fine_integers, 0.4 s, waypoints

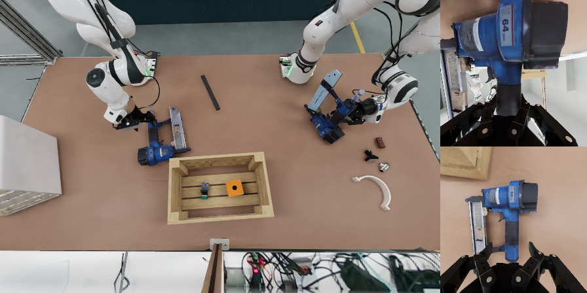R 421 -376 120, 6 8 -99, 26 -96 -6, 88. L 395 592 169, 29 -95 -6, 95 29 10, 55. Camera 824 27 937, -34 -2 -94, 0 100 -2
42071,-37600,12020,-30409,-3949,-1148,8779,39494,59205,16871,10811,13238,-8929,5488

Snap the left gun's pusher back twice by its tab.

42073,-37603,12020,-30410,-3947,-1148,8714,39670,59545,16677,11129,13043,-9251,8504
